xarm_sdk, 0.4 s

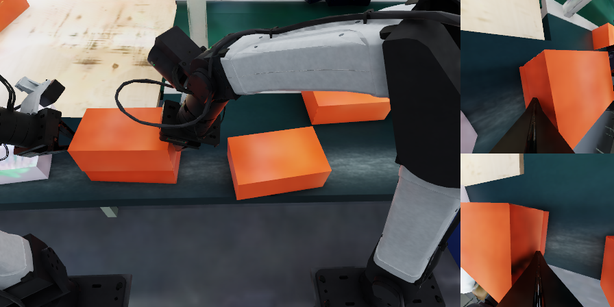R 259 78 76, 14 38 -91, 1 -92 -39, 0. L 273 275 71, 30 -55 -78, -17 -83 53, 0. Camera -90 0 552, 57 -4 -82, -4 -100 2
right.set_servo_cartesian([259.4, 78.5, 76.1, -157.0, -7.4, -2.6])
right.set_gripper_position(0)
left.set_servo_cartesian([272.8, 274.6, 70.8, 145.7, -19.9, 1.7])
left.set_gripper_position(0)

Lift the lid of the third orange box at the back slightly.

right.set_servo_cartesian([267.1, 86.6, 71.2, -154.8, -12.9, -2.5])
left.set_servo_cartesian([269.7, 259.2, 74.2, 140.4, -22.6, 3.5])
